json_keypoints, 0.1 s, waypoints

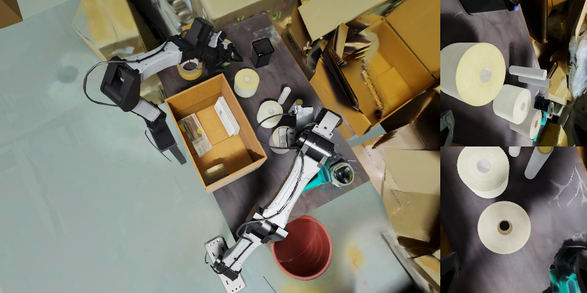R 430 -18 212, 26 37 -89, 91 -40 10, 98. L 369 345 171, 72 -39 -57, 45 -37 82, 98. Camera 75 -122 1047, 11 22 -97, 89 -46 0
{"right": {"points": [398.7, -62.3, 318.9, 375.9, 5.4, 205.9, 483.2, -42.1, 217.3]}, "left": {"points": [282.1, 391.0, 239.1, 395.4, 322.9, 218.7, 342.6, 366.4, 122.4]}}

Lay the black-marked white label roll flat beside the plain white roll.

{"right": {"points": [401.2, -64.7, 318.3, 380.6, 1.6, 204.0, 487.5, -46.8, 217.7]}, "left": {"points": [281.1, 390.5, 237.6, 394.7, 322.6, 218.7, 343.4, 366.3, 121.8]}}
